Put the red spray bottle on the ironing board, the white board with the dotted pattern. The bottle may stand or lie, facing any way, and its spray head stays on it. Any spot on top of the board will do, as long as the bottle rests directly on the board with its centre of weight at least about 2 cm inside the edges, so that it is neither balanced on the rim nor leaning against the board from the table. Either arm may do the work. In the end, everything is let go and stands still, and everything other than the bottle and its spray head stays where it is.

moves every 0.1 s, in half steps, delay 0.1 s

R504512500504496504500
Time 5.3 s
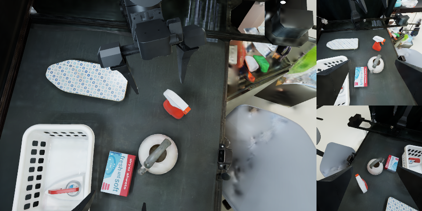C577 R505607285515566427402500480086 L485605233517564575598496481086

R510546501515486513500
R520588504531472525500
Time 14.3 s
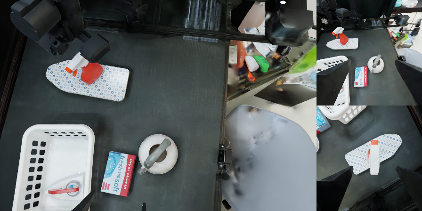C577 R452634319483597484424497565085 L485605233517564575598496481086

R500484502
hold
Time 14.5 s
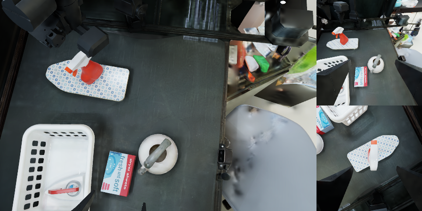C577 R452632319483597484424497565085 L485605233517564575598496481086

hold
hold
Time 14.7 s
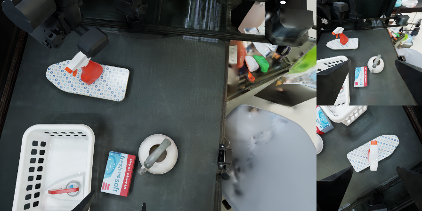C577 R452632319483597485424497565085 L485605233517564575598495481086

hold
hold
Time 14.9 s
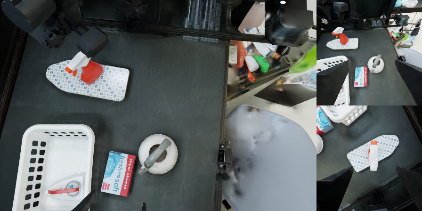C577 R452632319483597485424497565085 L485605233517564575598495481086

hold
hold
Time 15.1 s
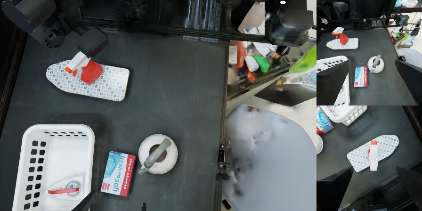C577 R452632319483597485424497565085 L485605233517564575598495481086

hold
hold
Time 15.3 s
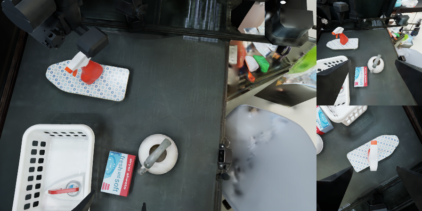C577 R452632319483597485424497565085 L485605233517564575598495481086

hold
hold
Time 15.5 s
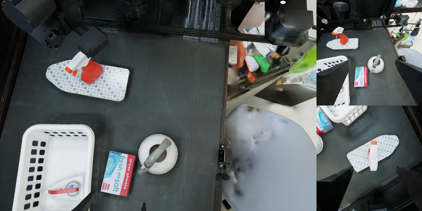C577 R452632319483597485424497565085 L485605233517564575598495481086

hold
hold
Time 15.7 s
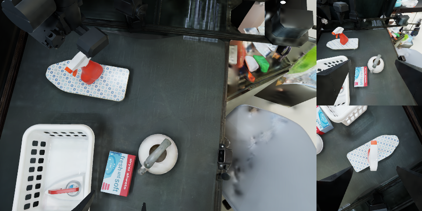C577 R452632319483597485424497565085 L485605233517564575598495481086

done
